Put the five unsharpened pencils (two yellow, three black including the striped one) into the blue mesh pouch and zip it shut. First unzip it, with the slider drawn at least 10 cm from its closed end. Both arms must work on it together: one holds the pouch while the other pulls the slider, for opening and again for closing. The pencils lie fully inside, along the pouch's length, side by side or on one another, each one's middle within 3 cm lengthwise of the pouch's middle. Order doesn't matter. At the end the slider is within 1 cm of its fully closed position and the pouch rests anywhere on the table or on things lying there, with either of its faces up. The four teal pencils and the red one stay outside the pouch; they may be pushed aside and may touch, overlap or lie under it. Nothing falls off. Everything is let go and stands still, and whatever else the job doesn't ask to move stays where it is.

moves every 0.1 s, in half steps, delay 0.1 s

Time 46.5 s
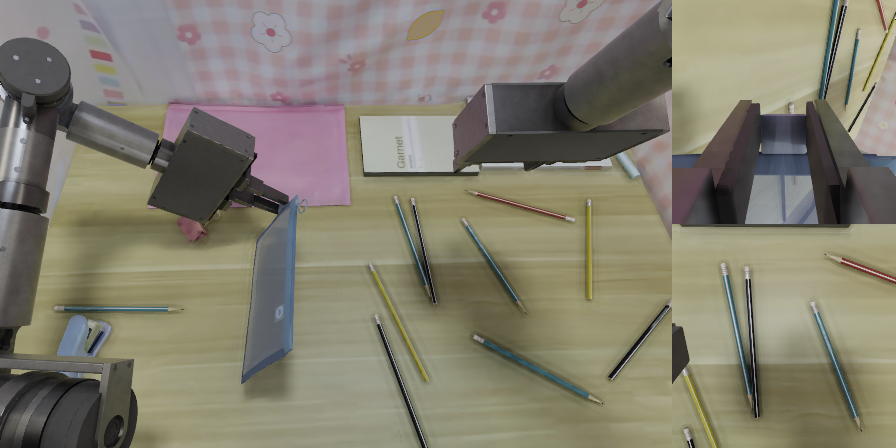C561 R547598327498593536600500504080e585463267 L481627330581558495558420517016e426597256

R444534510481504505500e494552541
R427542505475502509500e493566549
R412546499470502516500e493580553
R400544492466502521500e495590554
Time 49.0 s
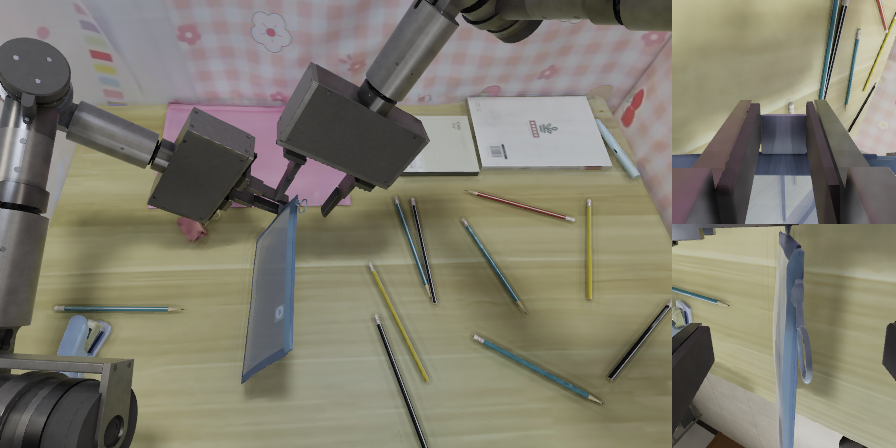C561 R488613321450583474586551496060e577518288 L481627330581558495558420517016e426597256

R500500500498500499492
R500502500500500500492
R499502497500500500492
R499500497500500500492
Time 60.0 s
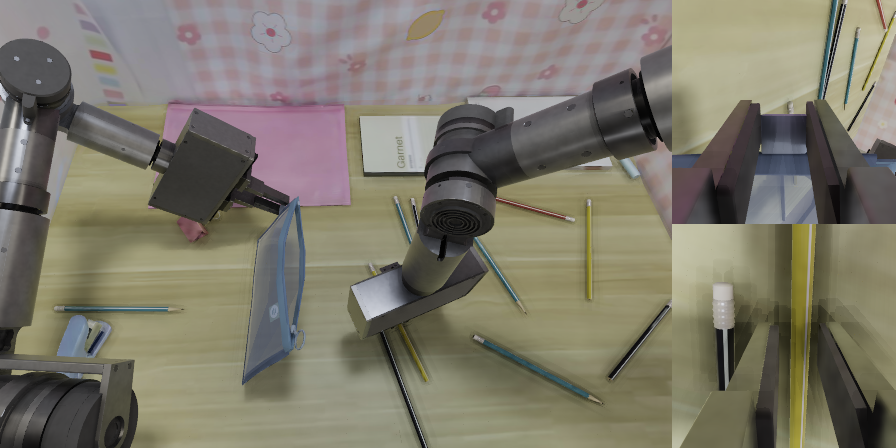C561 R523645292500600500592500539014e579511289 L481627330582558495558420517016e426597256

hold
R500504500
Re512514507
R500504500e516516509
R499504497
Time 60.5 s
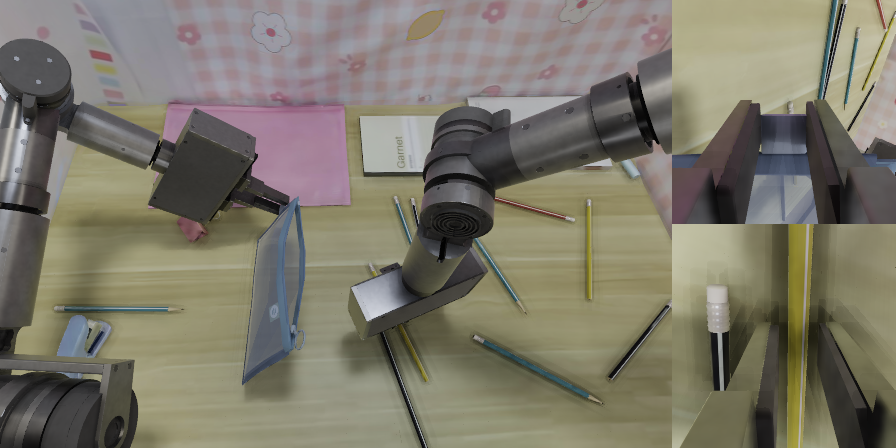C561 R523645292500600500592499539014e580513289 L481627330582558495558420517016e426597256

R499504497
hold
R500502500
R500504500e512514507
Re514516508
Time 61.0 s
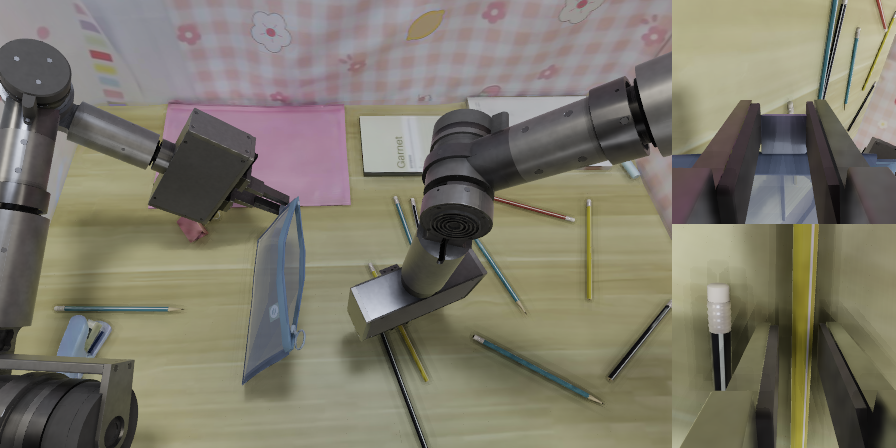C561 R523646292500600500592500539014e581515290 L481627330582558495558420517016e426597256

R500500500
R500500500
hold
hold
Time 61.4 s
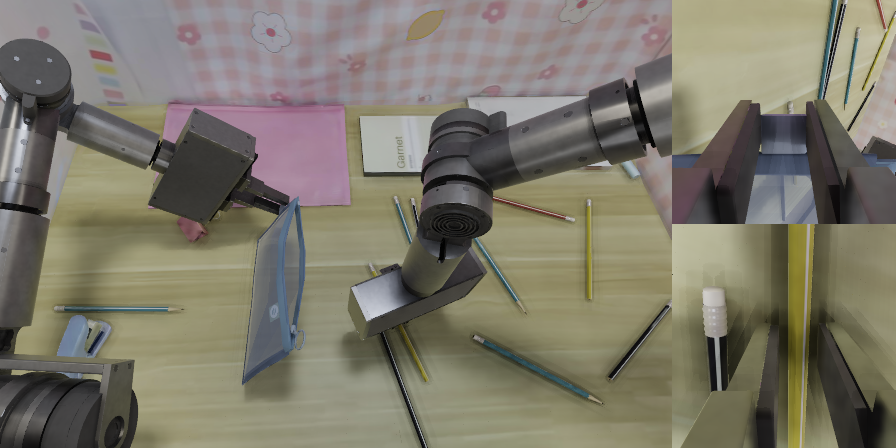C561 R523646292500600500592500539014e583516291 L481627330582558495558420517016e426597256

R500500500500500500487
R500500500500500500487
R500500500500500500495
R500500500500500500495
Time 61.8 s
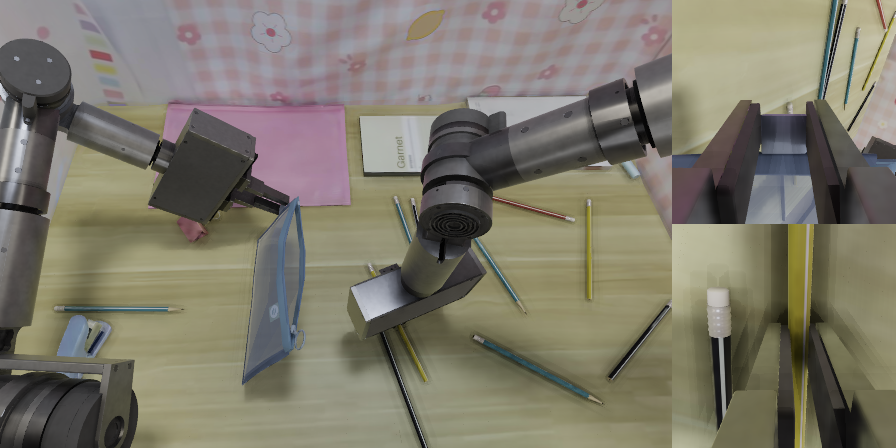C561 R523646292500600500592500539006e583516291 L481627330582558495558420517016e426597256

R500500500500500500495
R500476500
R500450500
R498462504
R498488504
hold
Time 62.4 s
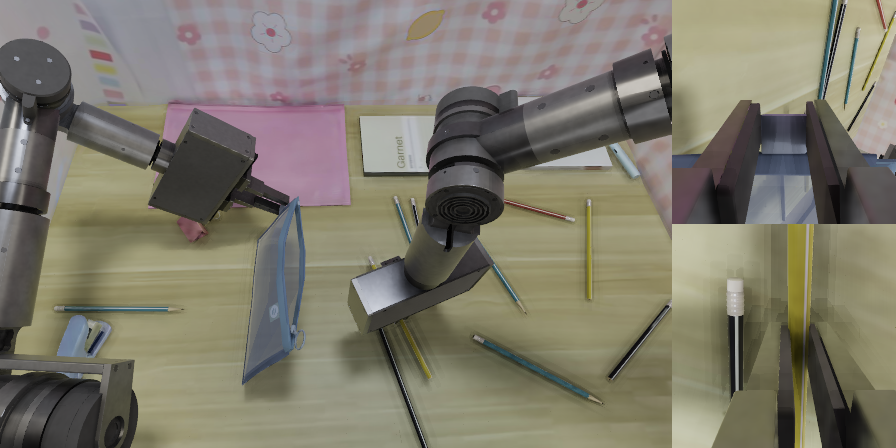C561 R523640292500600500592500539006e584512291 L481627330582558495558420517016e426597256

hold
R478470521501512509495
R459440544499524519495
R451428556499528523495
R453430558500528522495
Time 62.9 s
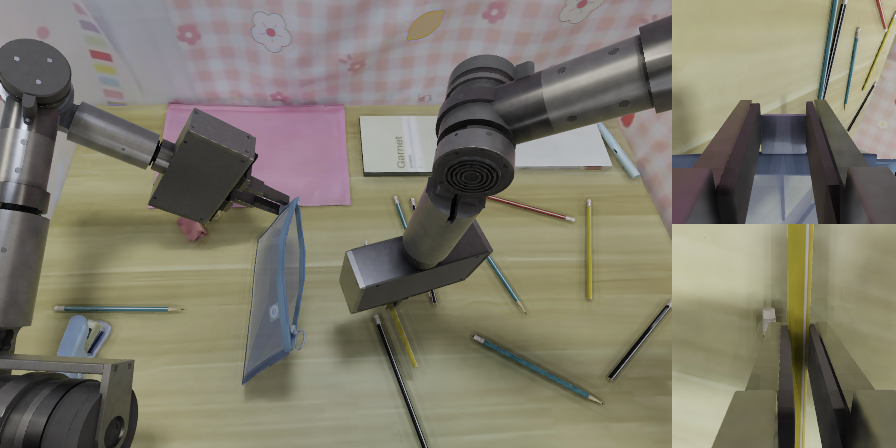C561 R518633297492600500595508529006e588509292 L481627330582558495558420517016e426597256

R451428558498528521495
R451428558497528523495
R451430556499528523495
R454432555500528522495
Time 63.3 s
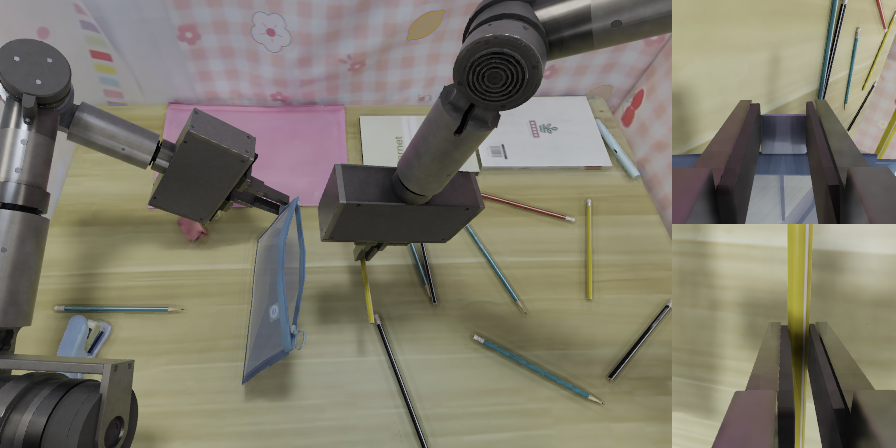C561 R507619308476597502597524509006e594505293 L481627330582558495558420517016e426597256

R460444540501524520495
R463458528503524520495
R472480506503514514495
R479494489506504507495
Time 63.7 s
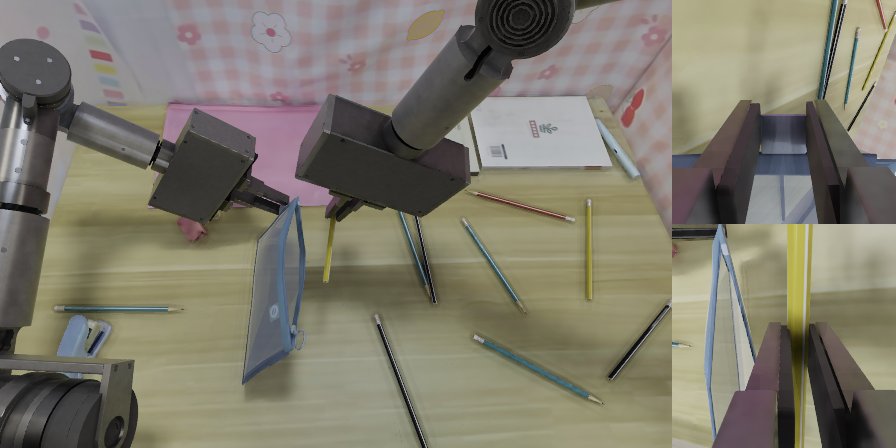C561 R498608315462592508592538492006e596501293 L481627330582558495558420517016e426597256

R476500484505502504495
R476500484505502504495
R476502484507502505495
R482502486505500504495
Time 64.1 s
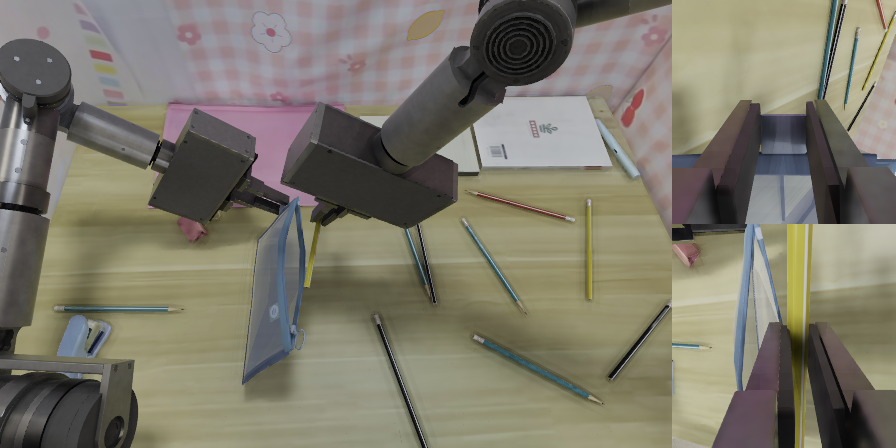C561 R494608313459590512590542490006e594499291 L481627330582558495558420517016e426597256

R486504481
R487508478502502501495
R486510475
R486510475504500502495
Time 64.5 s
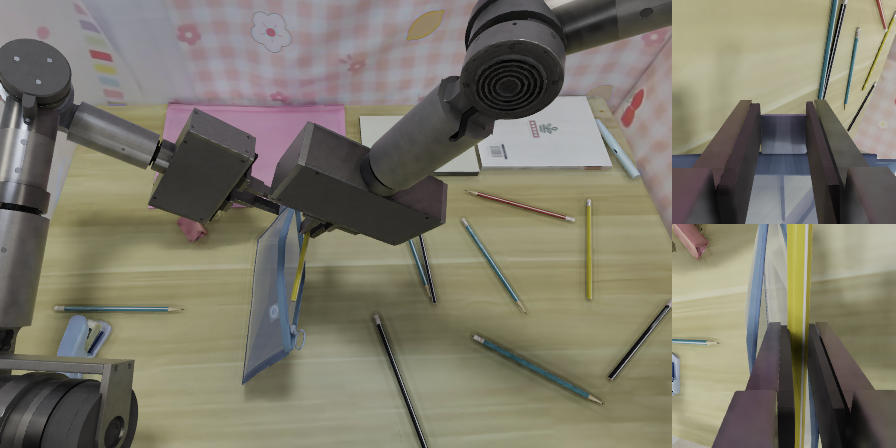C561 R491610309457589514589544490006e590497289 L481627330582558495558420517016e426597256

R486510477
R492506484e491502496
R492508484
R489510478
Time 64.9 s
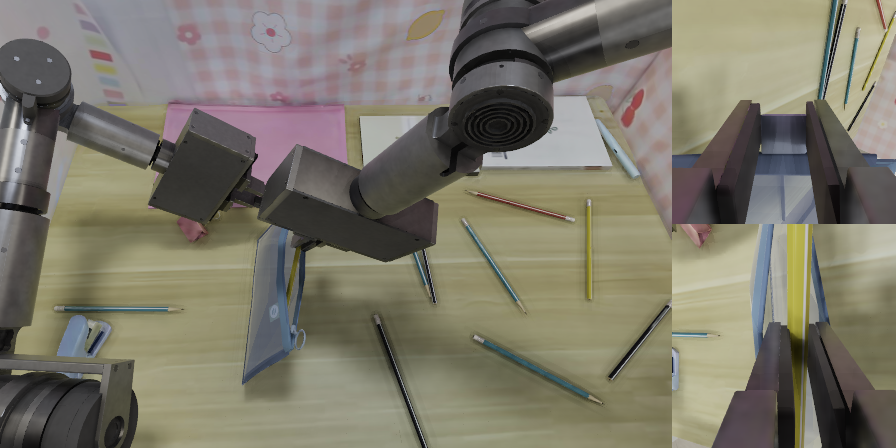C561 R488611305457589516589545490006e586495287 L481627330582558495558420517016e426597256

R488514476
R488514476
R489512478
R488514482
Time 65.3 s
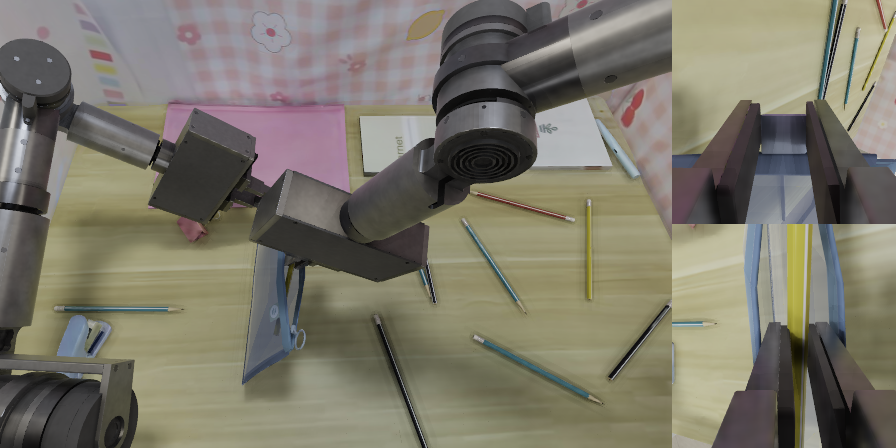C561 R486614301457589515589545490006e582496286 L481627330582558495558420517016e426597256

R486518486
R484522487e487522501
R489516491e494522504
R487516490493494501495
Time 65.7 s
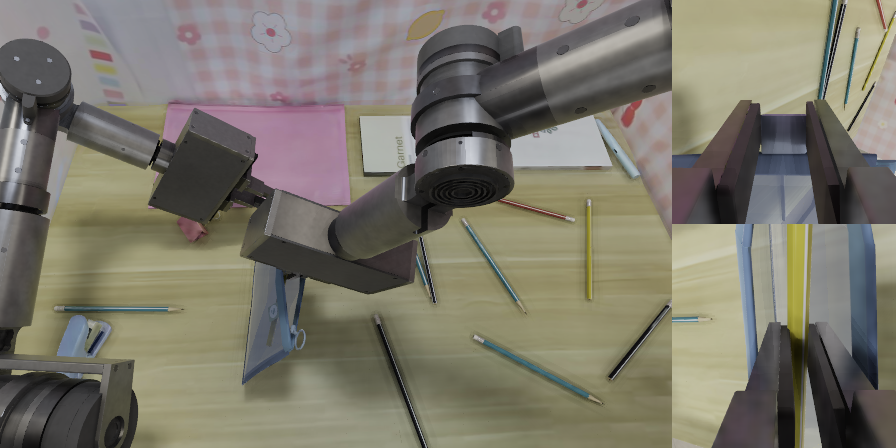C561 R484617298457589516589545491006e579499286 L481627330582558495558420517016e426597256

R486520492486490503495
R492518499475486503495
R497510503471484503495
R496504505481494505514
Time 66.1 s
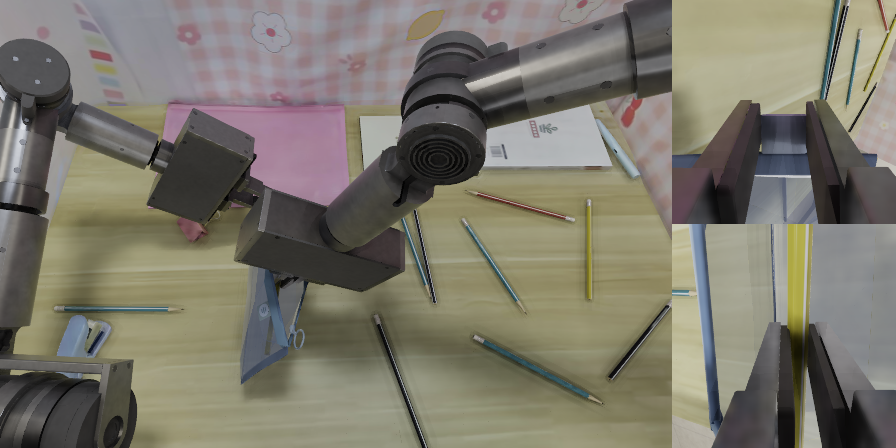C561 R482620297456590501590544495006e585512291 L481627330581558495558420518016e425597256

R497504501492502503506
hold
hold
hold
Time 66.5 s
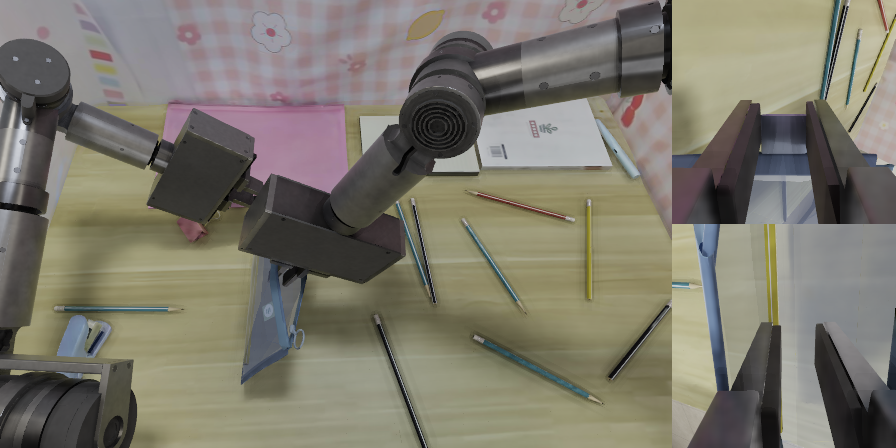C561 R482621298454589496589545494012e589519294 L481627330581558495558420518016e425597256

hold
hold
R518474520501500498500
R535450540502500496500
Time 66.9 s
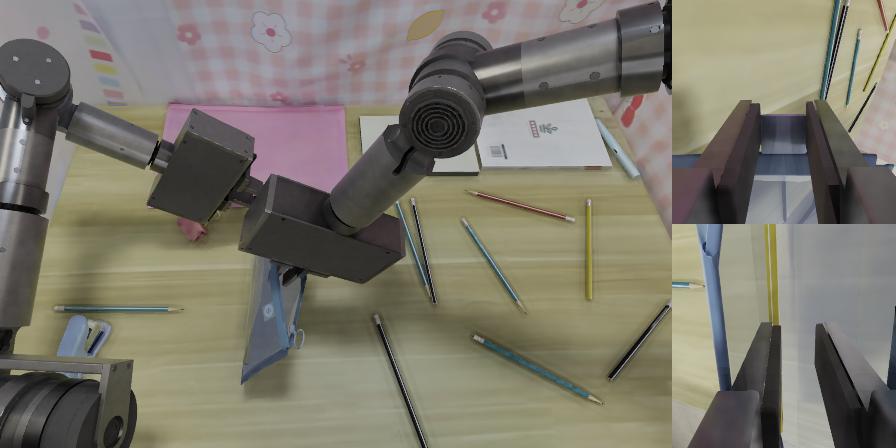C561 R482620298455589495589545494012e590518294 L481627330581558495558420518016e425597256

R541438558506504496500
R542438560506504496500e525434497
R542440560507504494500e520430493
R545442564509506493500
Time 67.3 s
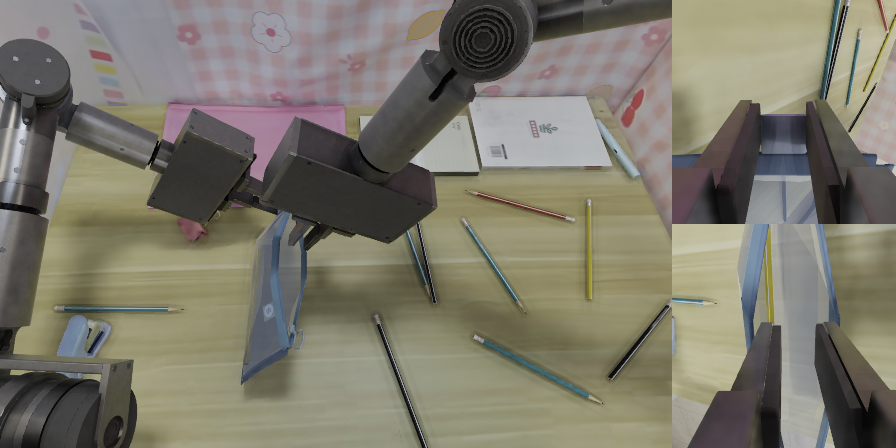C561 R490609307457590498590543494012e595509294 L481627330581558495558420518016e425597256

R525464538506504496500
R507488514
hold
hold
